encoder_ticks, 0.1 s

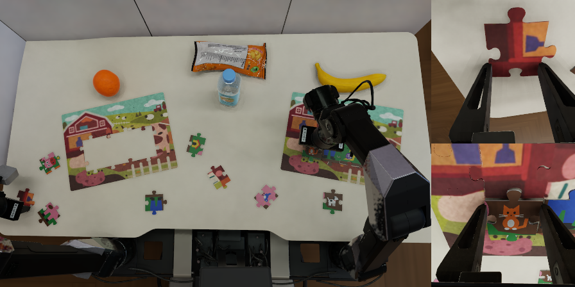R joints 17 118 -85 58 0 29, 305 -226 17, 0 0 -100, -18 -98 0, 49. L joints 62 111 -71 51 2 76, 131 588 12, 0 0 -100, -23 -97 0, 44. Camera 147 -2 849, 19 5 -98, 1 -100 -5
2240,3390,1083,2712,2053,2380,49,2751,3315,1235,2625,2066,2909,44

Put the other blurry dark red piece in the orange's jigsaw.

2241,3388,1088,2709,2053,2381,64,2750,3319,1236,2620,2066,2908,38
